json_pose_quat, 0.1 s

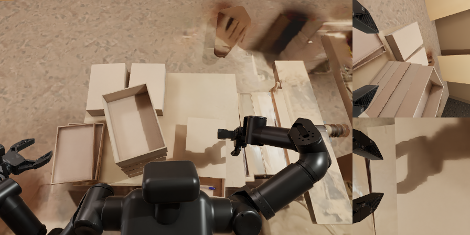R 357 -334 139, 0 4 -100, 100 -8 0, 72. L 264 550 427, 71 -41 -57, -49 -87 2, 103. Camera 1 -33 1341, 40 2 -91, 2 -100 -1
{"right": {"position": [0.357, -0.334, 0.139], "rotation": [0.012, -0.736, -0.677, -0.014], "gripper": 0.072}, "left": {"position": [0.264, 0.550, 0.427], "rotation": [0.125, 0.860, -0.219, 0.444], "gripper": 0.103}}

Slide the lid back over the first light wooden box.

{"right": {"position": [0.357, -0.334, 0.133], "rotation": [0.011, -0.736, -0.677, -0.014], "gripper": 0.073}}
